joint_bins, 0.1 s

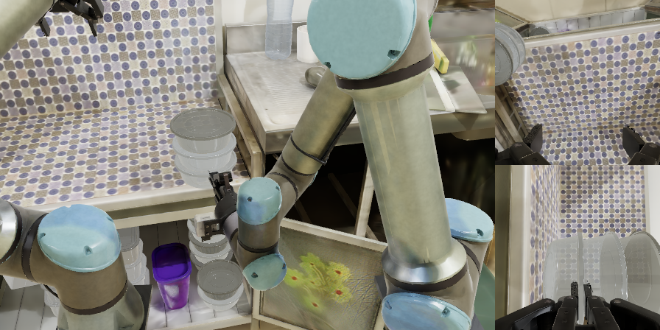R joints 147 -69 137 -68 129 -89, 306 95 632, 95 30 0, 0 0 100, 8. L joints 73 -127 111 -102 -83 -16, 368 369 953, 47 -1 -88, -2 100 -2, 88. Camera -562 66 1242, 83 -4 -55, -5 -100 0

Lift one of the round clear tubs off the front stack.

122 134 119 131 126 127 0 128 128 128 128 128 128 255
